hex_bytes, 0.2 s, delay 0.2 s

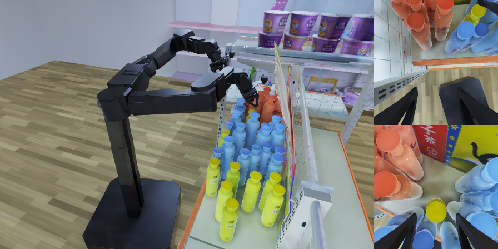R 339 536 984, 53 85 5, 9 1 -100, 55. L 205 470 1183, 44 88 -19, -40 0 -92, 54. Base. Camera 770, 0 56 83, 100 0 0

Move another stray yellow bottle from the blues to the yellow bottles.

76D7F88EF8087E1804721800800800800800800707800800800
